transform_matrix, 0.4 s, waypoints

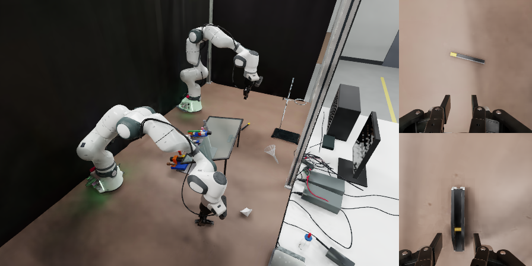R 620 -489 25, -24 -10 -97, 40 -92 0, 47. L 497 488 283, -5 2 -100, 3 -100 -2, 33. Camera 954 -1103 1122, -39 70 -60, 88 48 0
right matrix: 0.884 0.402 -0.237 0.620 0.390 -0.915 -0.100 -0.489 -0.258 -0.004 -0.966 0.025; gripper: 0.047
left matrix: 0.998 0.035 -0.047 0.497 0.036 -0.999 0.017 0.488 -0.047 -0.019 -0.999 0.283; gripper: 0.033

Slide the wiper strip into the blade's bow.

right matrix: 0.886 0.394 -0.245 0.622 0.381 -0.919 -0.103 -0.490 -0.266 -0.002 -0.964 0.025; gripper: 0.000
left matrix: 0.998 0.035 -0.047 0.497 0.036 -0.999 0.015 0.489 -0.047 -0.017 -0.999 0.283
